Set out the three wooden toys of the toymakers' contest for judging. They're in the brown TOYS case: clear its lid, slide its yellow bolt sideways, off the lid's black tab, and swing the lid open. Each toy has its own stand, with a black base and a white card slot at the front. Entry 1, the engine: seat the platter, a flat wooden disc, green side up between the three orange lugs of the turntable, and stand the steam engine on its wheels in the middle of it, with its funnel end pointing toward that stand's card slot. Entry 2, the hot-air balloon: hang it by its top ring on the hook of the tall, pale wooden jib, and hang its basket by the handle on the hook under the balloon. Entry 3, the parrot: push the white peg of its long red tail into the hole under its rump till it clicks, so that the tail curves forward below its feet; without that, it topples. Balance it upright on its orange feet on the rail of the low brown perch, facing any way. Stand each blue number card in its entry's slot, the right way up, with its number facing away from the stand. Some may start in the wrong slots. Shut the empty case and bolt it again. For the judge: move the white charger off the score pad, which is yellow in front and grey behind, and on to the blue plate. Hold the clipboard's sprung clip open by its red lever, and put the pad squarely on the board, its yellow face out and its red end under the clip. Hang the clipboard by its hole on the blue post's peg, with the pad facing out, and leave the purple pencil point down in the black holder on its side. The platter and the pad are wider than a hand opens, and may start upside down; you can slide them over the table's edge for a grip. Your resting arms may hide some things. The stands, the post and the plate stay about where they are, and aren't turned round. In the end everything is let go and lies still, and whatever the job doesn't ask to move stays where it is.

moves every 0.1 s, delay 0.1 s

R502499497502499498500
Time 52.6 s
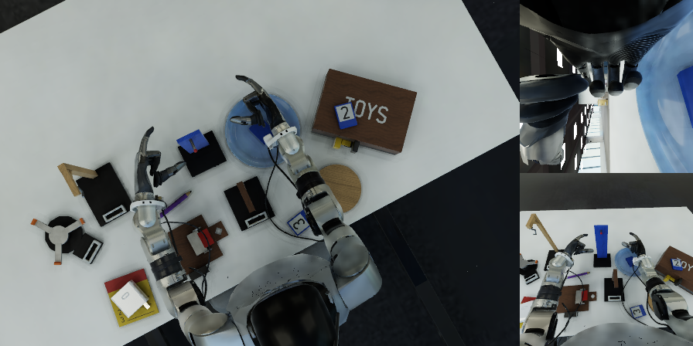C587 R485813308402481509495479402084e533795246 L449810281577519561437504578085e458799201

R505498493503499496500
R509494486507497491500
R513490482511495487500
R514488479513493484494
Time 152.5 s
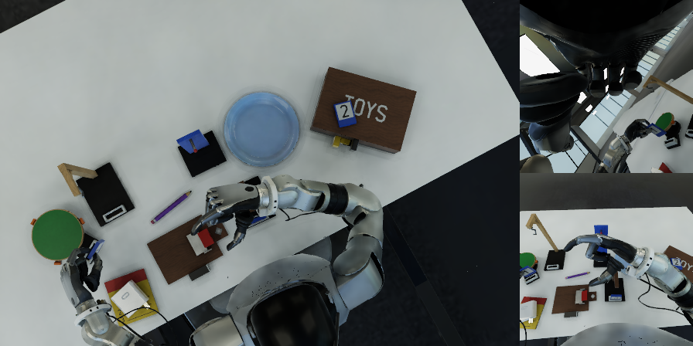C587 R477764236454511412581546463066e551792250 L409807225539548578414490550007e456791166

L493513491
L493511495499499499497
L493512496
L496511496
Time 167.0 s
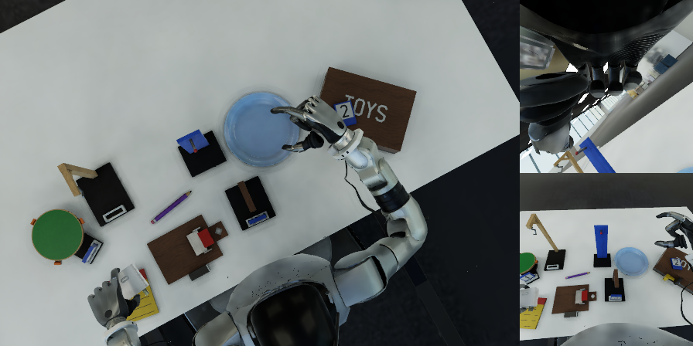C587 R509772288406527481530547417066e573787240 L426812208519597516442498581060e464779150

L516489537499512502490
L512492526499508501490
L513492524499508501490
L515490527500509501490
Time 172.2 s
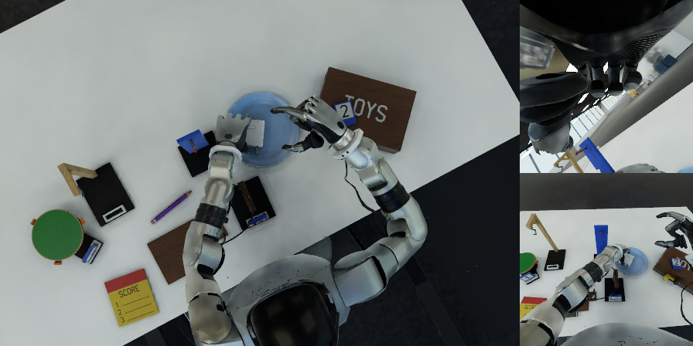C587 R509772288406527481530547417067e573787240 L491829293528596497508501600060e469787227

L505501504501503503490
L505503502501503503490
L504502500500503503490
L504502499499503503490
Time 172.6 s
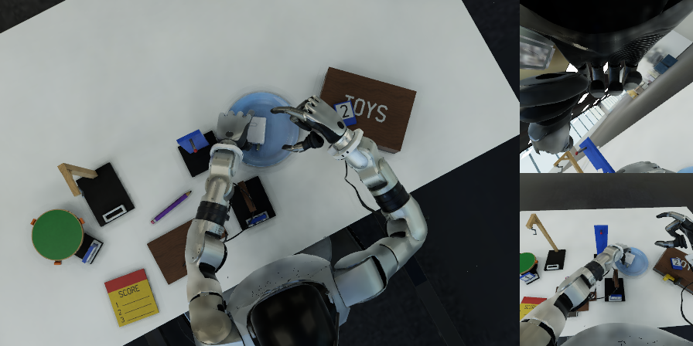C587 R509772288406527481530547417067e573787240 L492829294529596499509498600060e470786228

L504501499499503503490
L503502499499502503490
L503501499499502503490
L503501499499502504490
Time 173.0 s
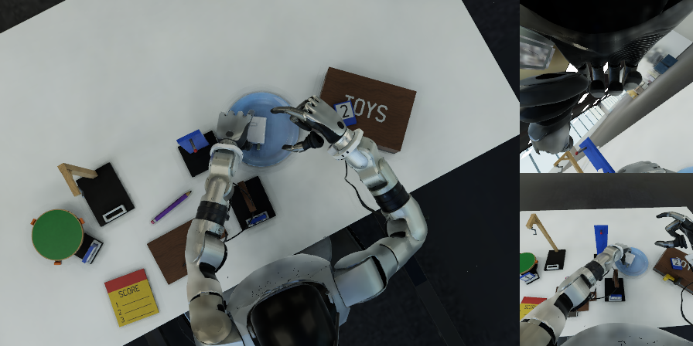C587 R509772288406527481530547417067e573787240 L492829294529596499509498600060e470786228

L504501499499503504490
L504501499499503503490
L504502498499503503490
L504501498499502503490
L503501499499502504490
L504501499499503503490
L504502498499503503490
L504501499499503503490
L503501499499502503490
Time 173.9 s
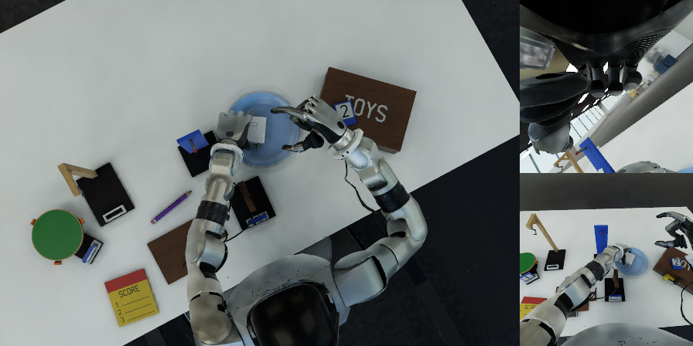C587 R509772288406527481530547417067e573787240 L492829294529596499509498600060e470786228

L503501498499502503514
L503501499499502503512
L503501499499502503511
L503500499500502502500
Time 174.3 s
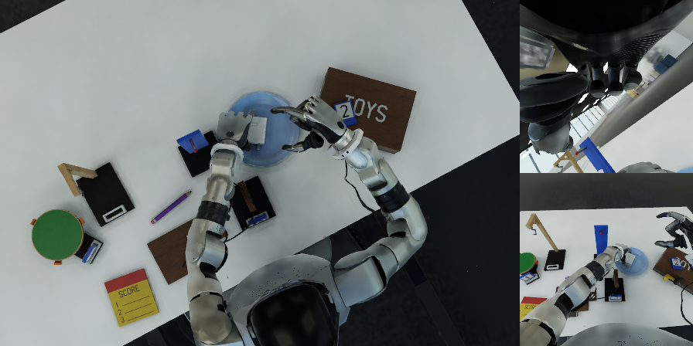C587 R509772288406527481530547417067e573787240 L492829294528596499509499600064e471786228

L503500499500502502500
L503499500500502502500
L502499500
L502499500499502501514
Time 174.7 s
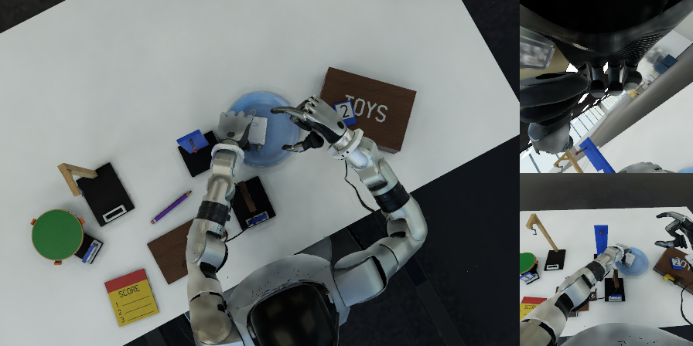C587 R509772288406527481530547417067e573787240 L492829294527596498510499599065e471786228

L502499500500501501514
L502499500500501500507
hold
hold
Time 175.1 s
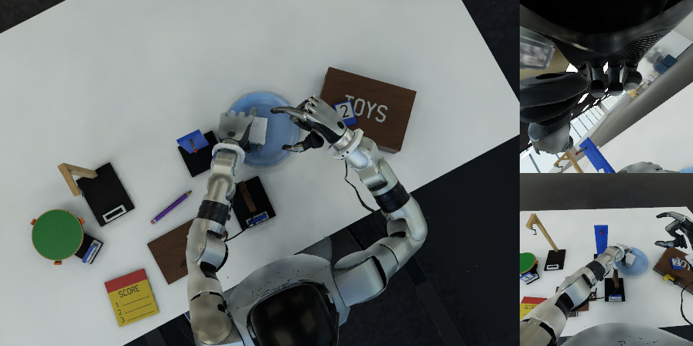C587 R509772288406527481530547417067e573787240 L492829294526597498511499599077e471786228

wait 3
L501495498
L501491497
L503478492
L501467490
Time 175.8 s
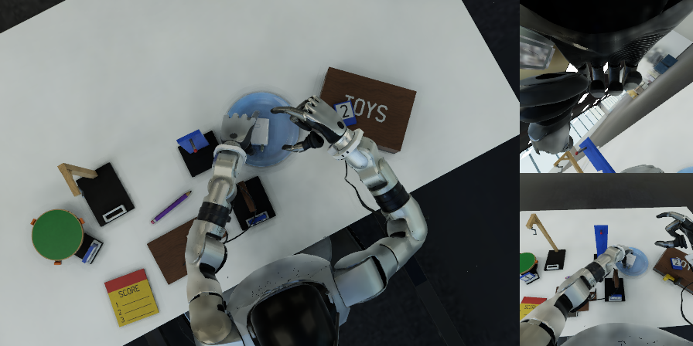C587 R509772288406527481530547417067e573787240 L494829292528596494512502599077e469787227

L503453483505500497500
L506446477505501495500
L506440471506501491496
L503438469506501490500
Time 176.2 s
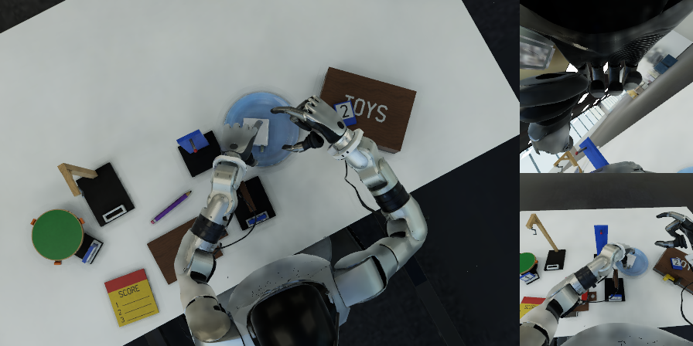C587 R509772288406527481530547417067e573787240 L496816284531595494514502599077e464790221

L497439466506500488494
L491440465505500488495
L480445465504499488493
L472450465503498488495
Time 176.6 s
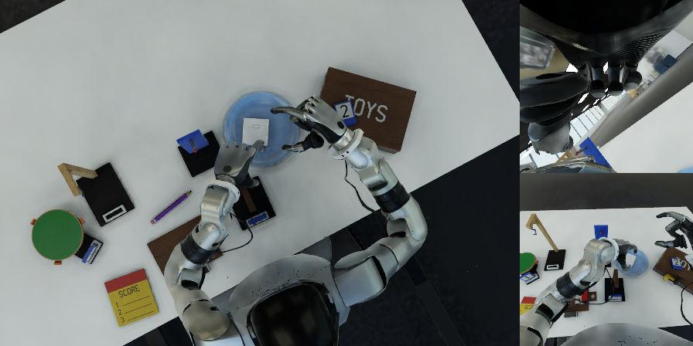C587 R509772288406527481530547417067e573787240 L495797271542590495516497599071e458792216

L466464470501496490493
L464474476501495492495
L463481481500495494500
L461488483499494496500
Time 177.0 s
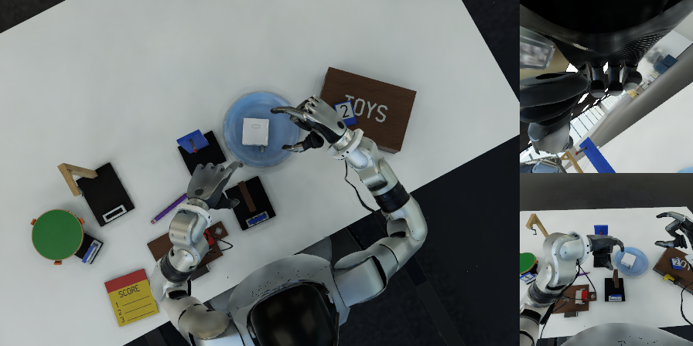C587 R509772288406527481530547417067e573787240 L484787260552585496513497599063e451791209

L459493485499493497500e480493472
L458498486498492497500e482493469
L471496492500494498500
L472499494500493498492
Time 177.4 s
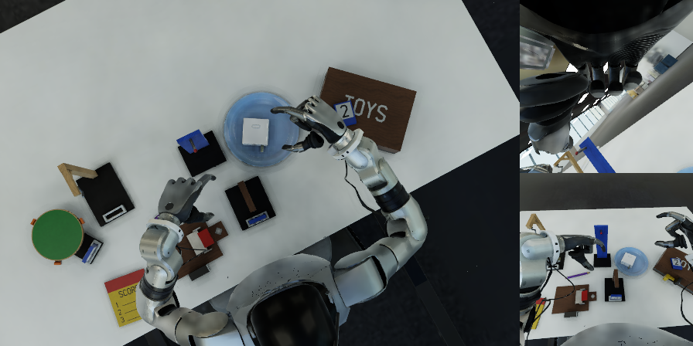C587 R509772288406527481530547417067e573787240 L472786254555583495507502600063e445789200

L466504492499492500492
L457509489498489501500
L469503494500492501500
L470504493499491501500e493492480
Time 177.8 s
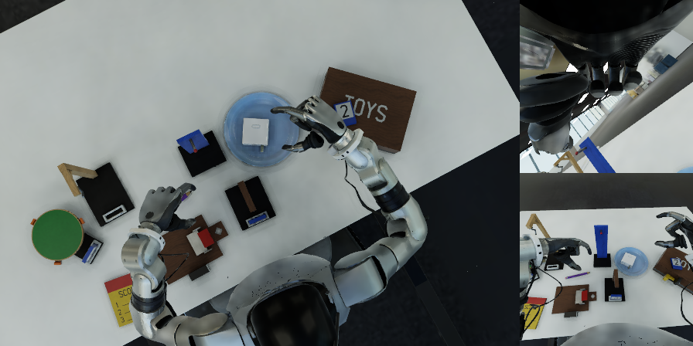C587 R509772288406527481530547417067e573787240 L462789250556583495500506600055e444789192

L467508491498490501500e494491477
L460513487496488502500
L471507493499491501500
L471507491499490503494
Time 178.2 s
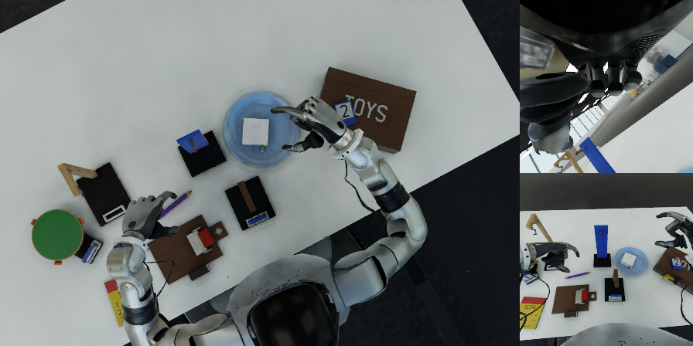C587 R509772288406527481530547417067e573787240 L452794246556583496491511599055e443788185

L468511488498488503494
L462515483496485504500
L471508490498489504500
L472509488498488505500
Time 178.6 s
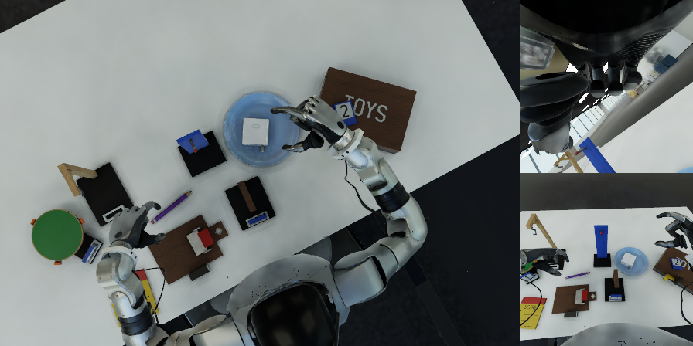C587 R509772288406527481530547417067e573787240 L444799241556583497480517597049e444788180

L470512485497486505500
L466516480496484505500
L466515478496484506500
L467516476495483507500
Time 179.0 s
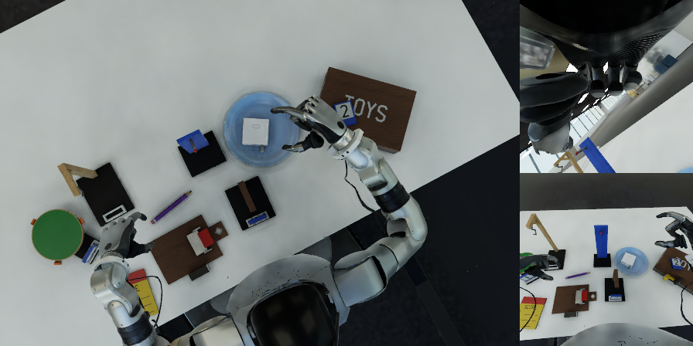C587 R509772288406527481530547417067e573787240 L437805235554584499467522592049e446787175

L471514478495484507500
L473514477495483507500
L474516474495482506500
L477513476496484506500
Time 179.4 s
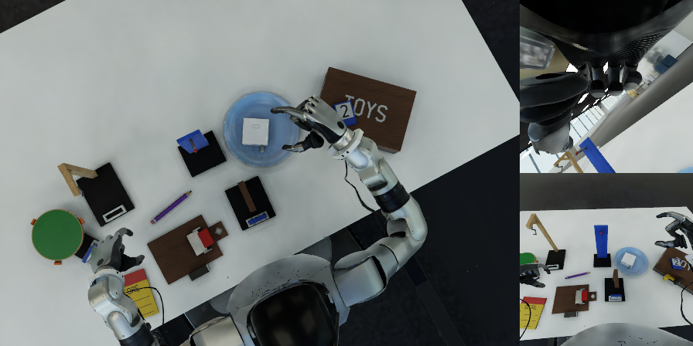C587 R509772288406527481530547417067e573787240 L430812227549587501451527583049e449787169

L478512474496483507500
L478513470495482507500
L481511474495484507500
L481505474495485507500
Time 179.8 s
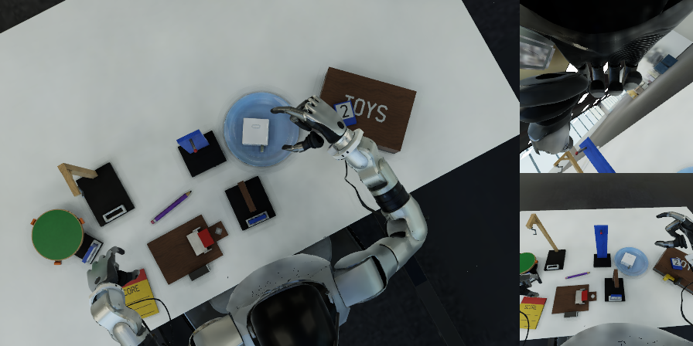C587 R509772288406527481530547417067e573787240 L425819217546589503436531570049e453788164

L483503471495484508500
L486500477496487507500
L487488484498491506500
L488478488498493505500
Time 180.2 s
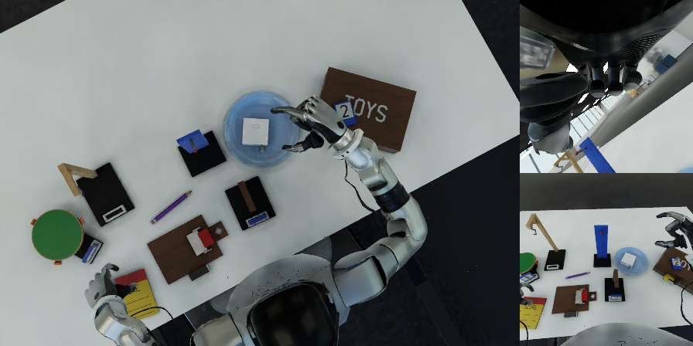C587 R509772288406527481530547417067e573787240 L422821209542591504426532559049e457788160

L491487490499495504500
L492498495500496504500
L493505497500498503500
L494507496499498503500
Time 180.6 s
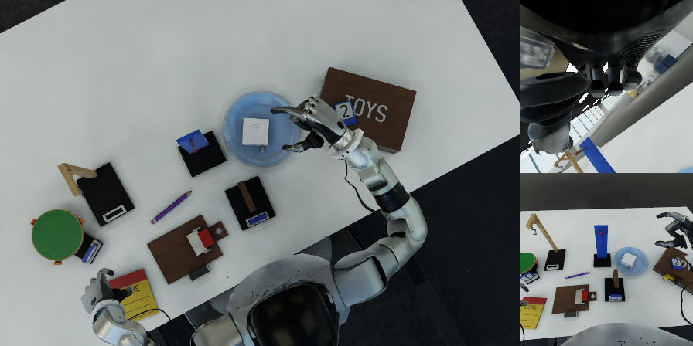C587 R509772288406527481530547417067e573787240 L421819208540591505423531555049e457787160

L493506496499498503500
L493506497500498503500
L493506496499499503500
L494507497499499503500
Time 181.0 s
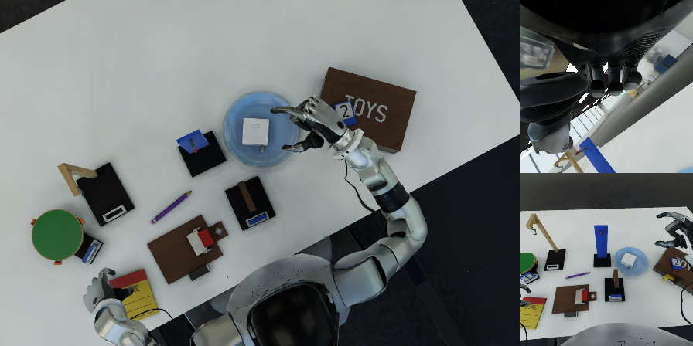C587 R509772288406527481530547417067e573787240 L421822207540591505423531555049e458788160

L494505497499499503500
L493501497500498503500
L493499496500498503500
L493498497500498503500
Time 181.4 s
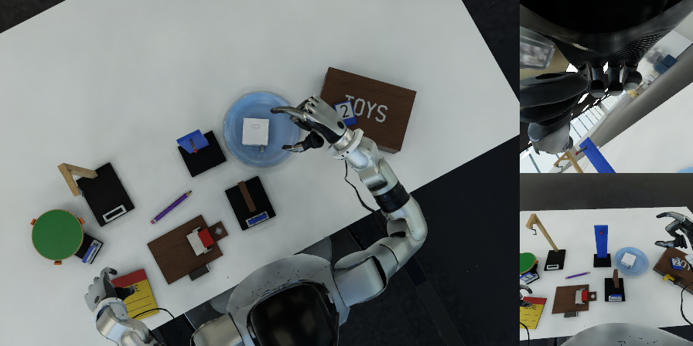C587 R509772288406527481530547417067e573787240 L421824208540591504423531555049e458788160

L493497496500498503500
L493497496499498503500
L494497497500499503500
L496499498
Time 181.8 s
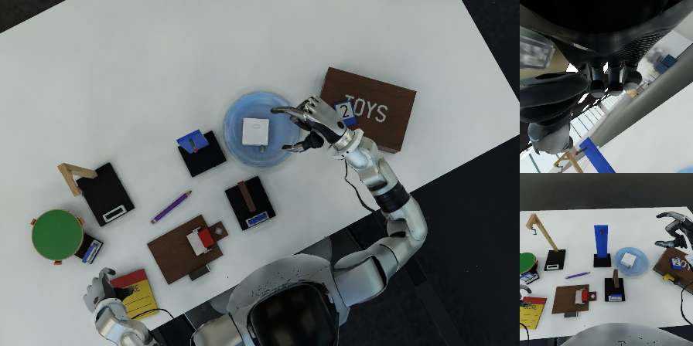C587 R509772288406527481530547417067e573787240 L421824207539592505422530555049e458788160

L497499498
hold
hold
hold
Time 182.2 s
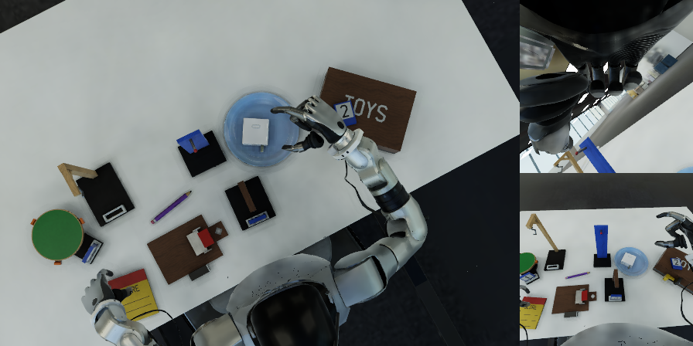C587 R509772288406527481530547417067e573787240 L420823207538592505421529554049e458788160

hold
L500503500
L500506500
L501512500
L503517500
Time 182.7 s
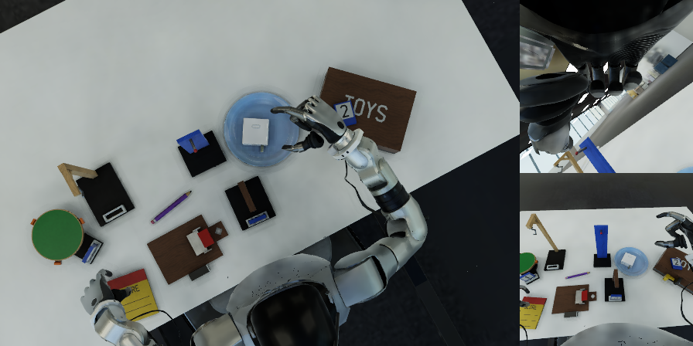C587 R509772288406527481530547417067e573787240 L419825207537593505421528555049e458788160

L504516497
L505512495
L509507490
L513505486
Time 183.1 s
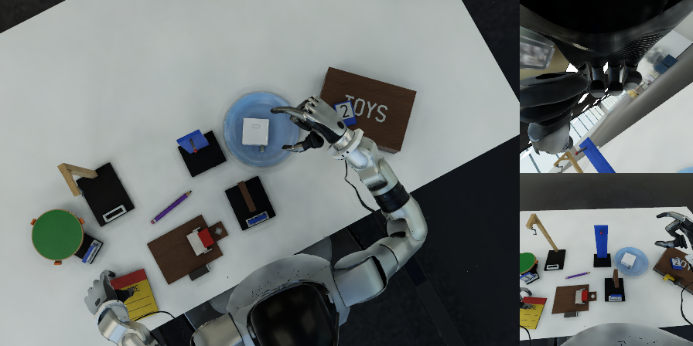C587 R509772288406527481530547417067e573787240 L420828205537593505421528554049e460789159

L516502484
L517499484
L518499483
L519499483
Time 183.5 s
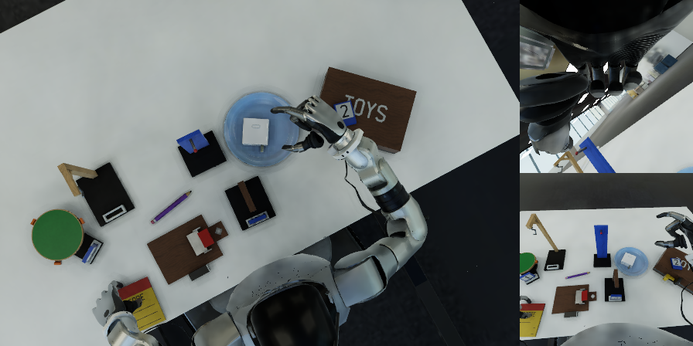C587 R509772288406527481530547417067e573787240 L425829199537593504421529554049e466787154

L517499485
L516499486
L511496492
L507493497
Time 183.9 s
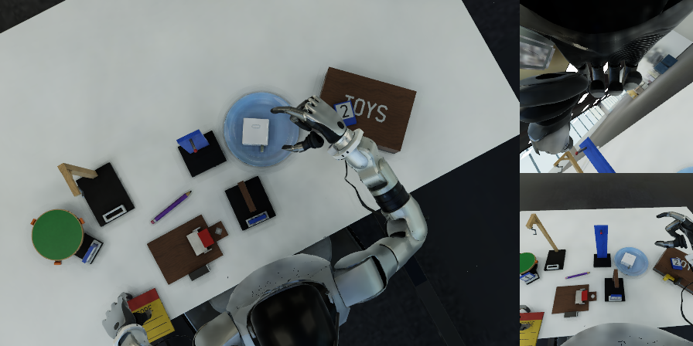C587 R509772288406527481530547417067e573787240 L430829192537593504421529554049e471784150

L503486503
L502480504
L501480503
L501482502
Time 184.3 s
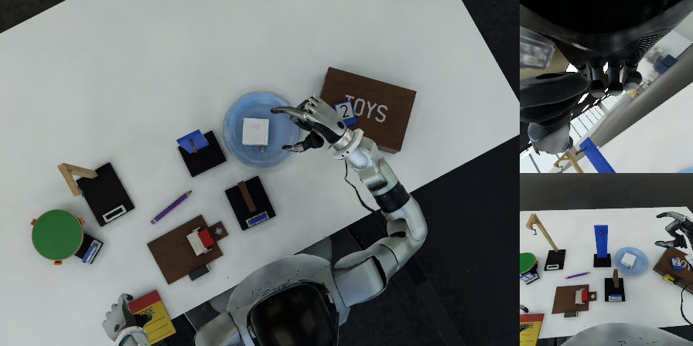C587 R509772288406527481530547417067e573787240 L430824193536593505421528555049e472783149

L502490500
L502495500
L502499499
L502500499
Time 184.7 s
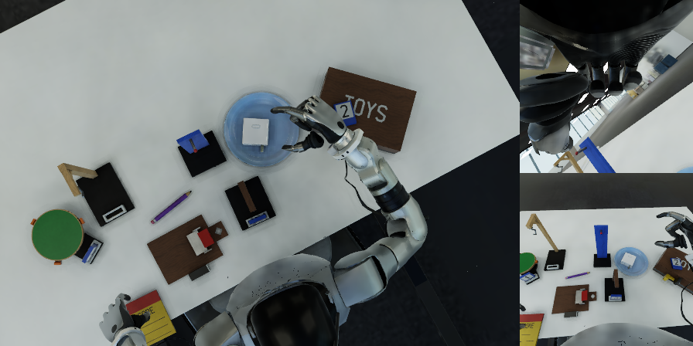C587 R509772288406527481530547417067e573787240 L430821194536593505421528555049e472782149

L502500499
L502500499
hold
hold
hold
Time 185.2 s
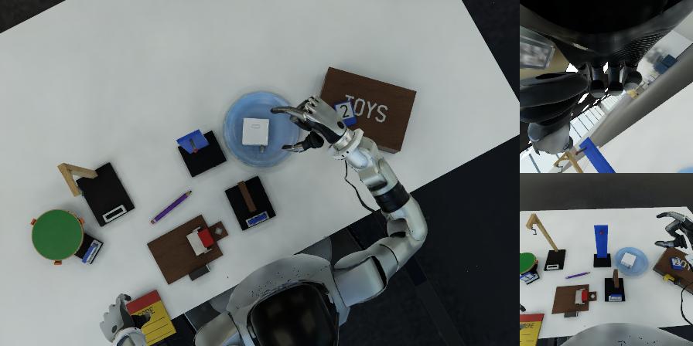C587 R509772288406527481530547417067e573787240 L431821193537593505421528555049e472782149

L503497495500497497500
L505494491501495495500
L508488482503491492500
L511484477504488489500
L511482474505485487500
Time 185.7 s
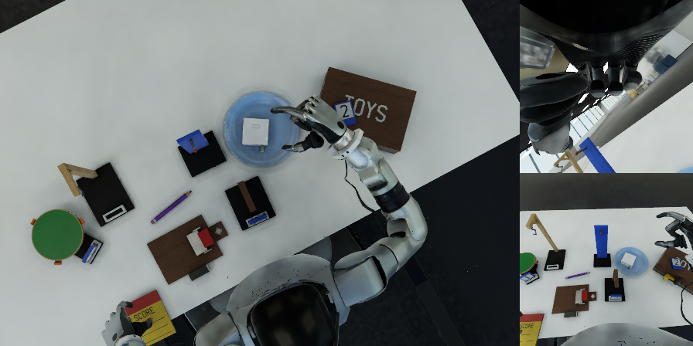C587 R509772288406527481530547417067e573787240 L433818189543590509420534549049e474780147

L511482475506484486500
L510485475506483486495
L510488475506482485495
L509490476506481485500
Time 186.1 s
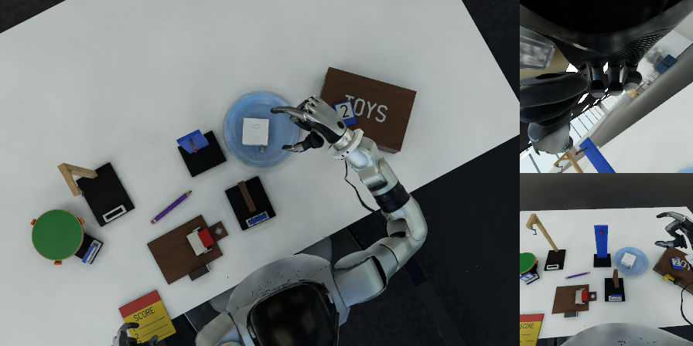C587 R509772288406527481530547417067e573787240 L437813180554581523418545537046e480776145

L509491477505481485500
L509493478505481485500
L509495478505481485500
L508497479506481485500
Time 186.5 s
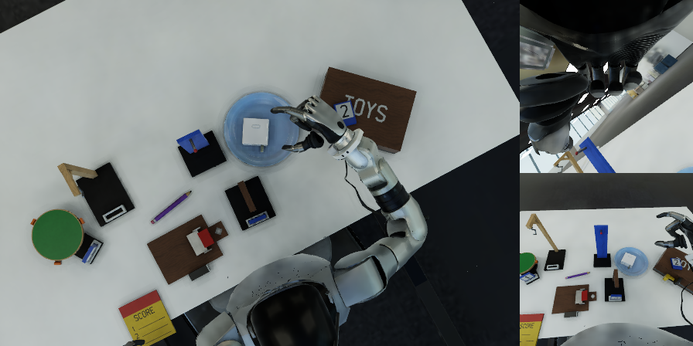C587 R509772288406527481530547417067e573787240 L440810173561568539421557523044e483774144

L507498480505481484500
L507500482505481484495
L507501482505481484495
L506503484505481485500
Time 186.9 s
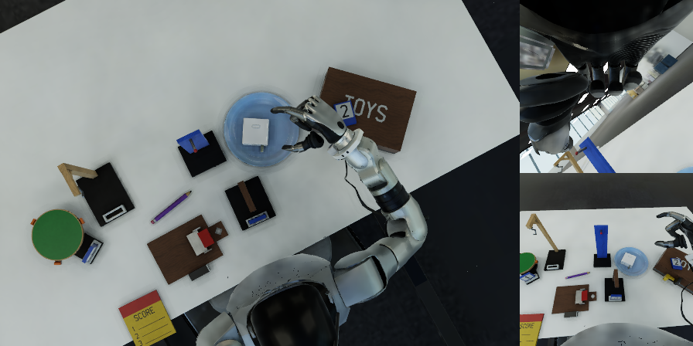C587 R509772288406527481530547417067e573787240 L443809168563554556429570512041e484772143

L506505484505481484500
L506507486505481484500e499491497
L506508487505481484500e498491497
L506510490505481484500
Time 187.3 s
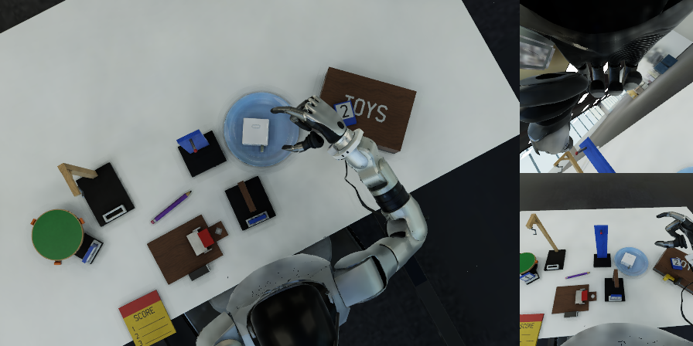C587 R509772288406527481530547417067e573787240 L445811163557537573443582502040e484772143

L505512490505481484500
L504514491504481484500
L503515493504481483500
L503517494505481483500
